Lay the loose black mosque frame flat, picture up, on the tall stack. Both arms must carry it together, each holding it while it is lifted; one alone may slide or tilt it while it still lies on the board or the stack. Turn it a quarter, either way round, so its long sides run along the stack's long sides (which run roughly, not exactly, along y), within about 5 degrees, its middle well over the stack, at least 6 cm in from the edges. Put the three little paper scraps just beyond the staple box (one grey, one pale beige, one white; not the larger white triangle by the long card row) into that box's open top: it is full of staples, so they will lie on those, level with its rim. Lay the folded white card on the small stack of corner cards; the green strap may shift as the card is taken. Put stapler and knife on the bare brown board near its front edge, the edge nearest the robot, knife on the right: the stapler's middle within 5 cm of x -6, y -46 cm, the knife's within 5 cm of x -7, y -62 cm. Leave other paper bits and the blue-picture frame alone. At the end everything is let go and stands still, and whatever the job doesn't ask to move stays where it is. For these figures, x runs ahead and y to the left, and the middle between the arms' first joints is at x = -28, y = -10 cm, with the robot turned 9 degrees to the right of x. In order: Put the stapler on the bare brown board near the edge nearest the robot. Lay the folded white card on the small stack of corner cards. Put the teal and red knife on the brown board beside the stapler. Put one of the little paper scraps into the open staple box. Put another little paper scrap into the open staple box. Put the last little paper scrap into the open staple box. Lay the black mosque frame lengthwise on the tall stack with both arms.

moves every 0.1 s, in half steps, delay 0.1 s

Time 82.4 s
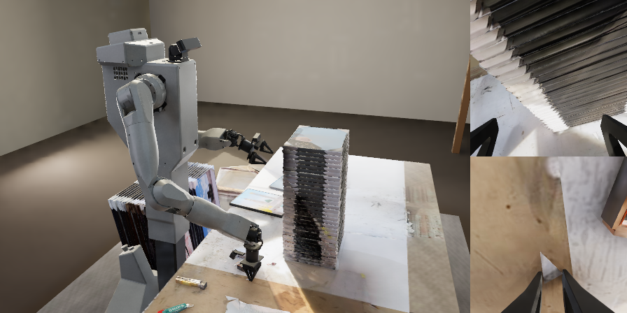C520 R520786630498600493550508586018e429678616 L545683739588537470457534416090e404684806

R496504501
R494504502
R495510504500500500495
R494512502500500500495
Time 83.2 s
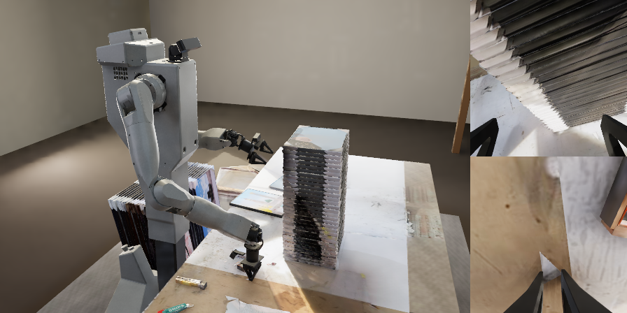C520 R520786630497600492550508586016e429678616 L545683739588537470457534416090e404684806

R495508498
R495508498
R495508498
R495506498
R500500500
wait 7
R500480500
R500458500500504500500
R498446507503518501500
R498446501502532499500
R492466524502534499500
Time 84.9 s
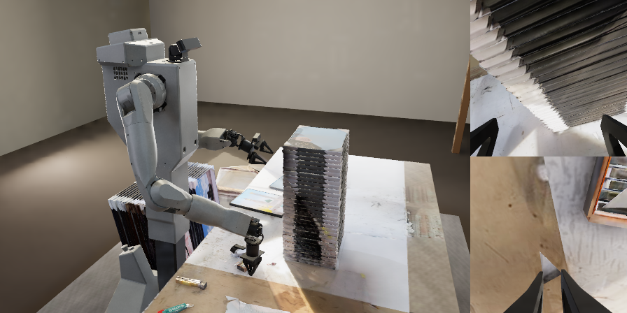C520 R520779631497600492558508581016e426678615 L545683739588537470457534416090e404684806

R481488547503534501500
R474502565503534501500
R477504572504532501500
R487500552504518501500
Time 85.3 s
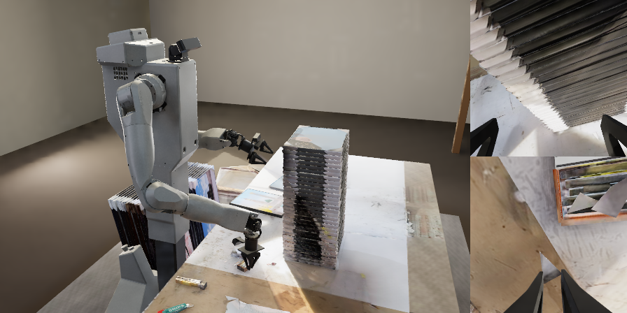C520 R517776638495600492577509563016e422680618 L545683739588537470457534416090e404684806

R492500537503516501500
R494498530502518499500
R496496529502518499500e495506510
R493498534503512501500
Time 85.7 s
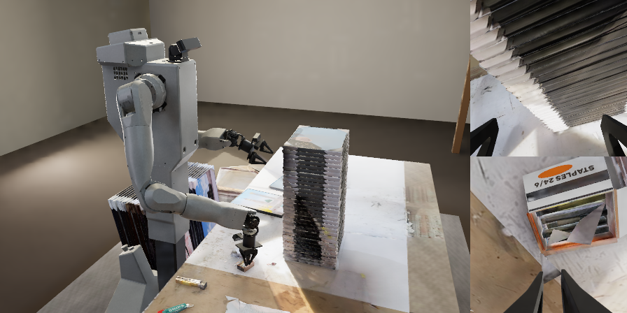C520 R516776644494600493585508552016e420683622 L545683739588537470457534416090e404684806

R495500523503506501500
R499504515502504499500
R498508511
R498510511502504499500
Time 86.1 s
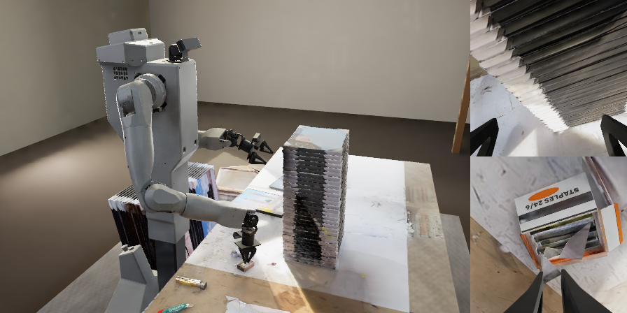C520 R514777648494600494588508547016e420684624 L545683739588537470457534416090e404684806

R500512511502506499500
R500512511
R501508508
R502502506502500499507
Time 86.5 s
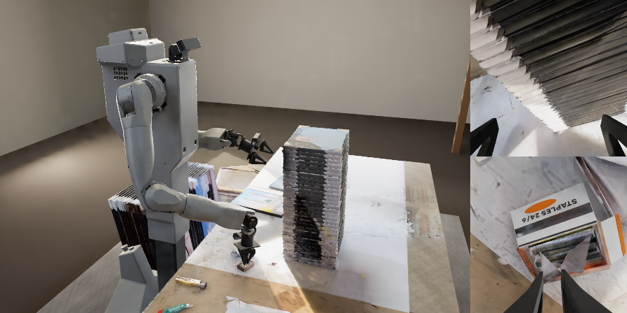C520 R514780650493600495589508545016e420685625 L545683739588537470457534416090e404684806

R503498503500500500507
R503498501500500500505
R503498501
R503496501
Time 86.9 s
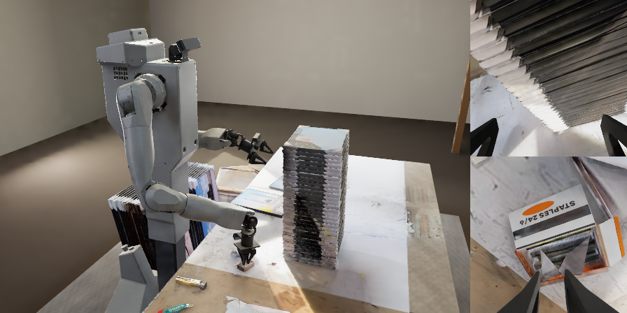C520 R514780650494600494589508544022e420685626 L545683739588537470457534416090e403683807

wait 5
R500472500 L492522520508502499500
R500444500 L486544539516504498500
R501436497 L482554549521504499500
R499442492509498495500 L480560550522504501500
R498444494516496492500 L481554547521504499500
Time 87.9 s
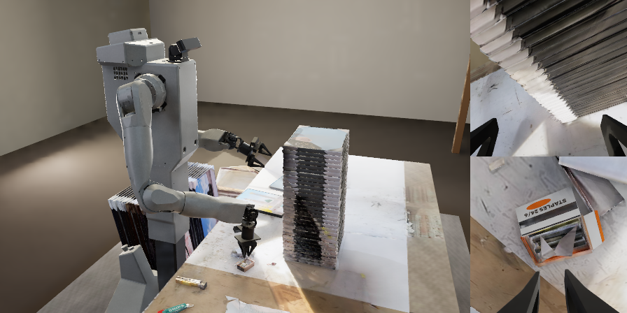C520 R515770652495600496589506545022e418684623 L543689745588539471455542421090e401680813

R495450491516494492500 L483548547519504500500
R493460498517494489500 L482554549519504500500
R494464506523492487500 L482554549521504499500
R492470507521492488500 L483552547519504500500
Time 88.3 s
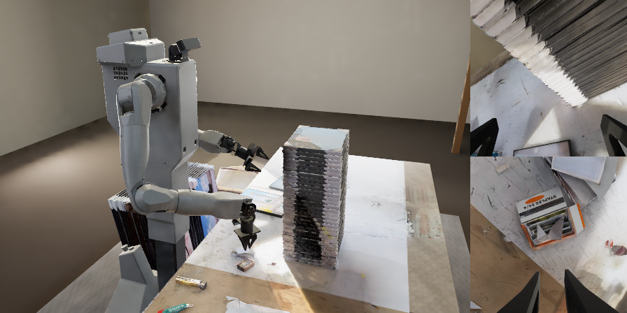C520 R515759652502600510587494548022e413682616 L540699754587541474454552428090e398674821

R493476511519492489540 L483552547519504500500
R496478525521492488540 L482552549520504497500
R496482529522492490529 L483552547519504500500
R495486540522492490510 L481554547519504500500
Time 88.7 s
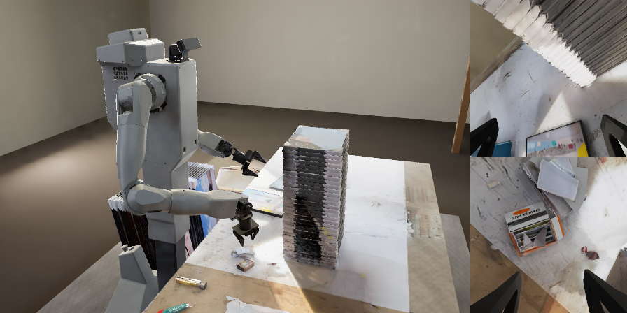C520 R515754655509596525583478551058e408681613 L537709763587543478453562437090e396669828

R497490550523492487500 L482552549521506499500
R497492550522494490500 L483548547519504500500
R496496554522492490500 L481552547519504500500
R502496559523492487500 L483552548520504497500
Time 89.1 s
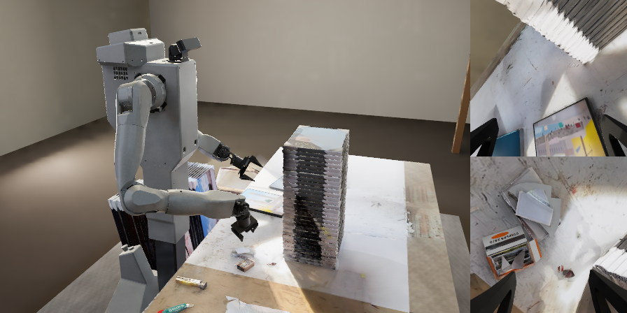C520 R516751664516590540578464551064e404681613 L533719771587545481452570447090e395664833

R501498557521492488500 L483550547519504500500
R498500558522492490500 L481552547519506500500
R498500560524492489500 L481552547519506500500
R499500556522494490500 L482550545519504500500e496490506
